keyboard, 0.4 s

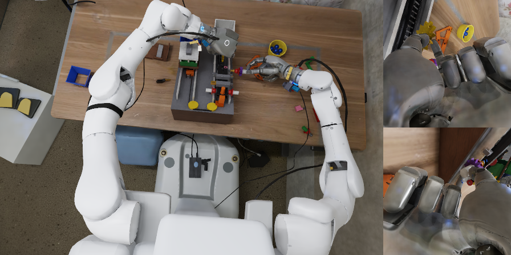R 233 910 427, -89 42 -20, -15 -66 -74, 12, tips -56 -150 233, -55 -170 234, -29 -143 139, -8 -144 134, 11 -149 126. L 130 872 486, 12 88 46, 99 -10 -6, 4, tips -57 160 216, -58 173 218, -33 153 124, -12 156 120, 8 161 112. Camera 1037, 0 98 20, 100 0 0

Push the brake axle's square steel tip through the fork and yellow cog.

R> x12 L> a1 f13 s4 x4
